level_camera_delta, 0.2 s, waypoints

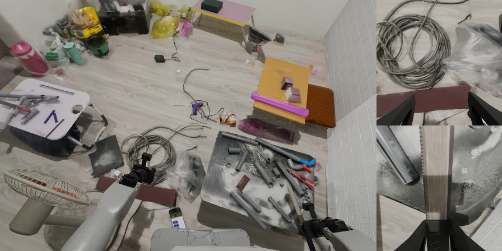R 559 1017 28, -1 100 8, 99 0 15, 25. L -207 953 293, 18 83 54, 95 0 -31, 58. Base. Camera 1083, 0 86 50, 100 0 0

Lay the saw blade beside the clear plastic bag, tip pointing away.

R500500500500500500475 L500500500500500500501 B500500500
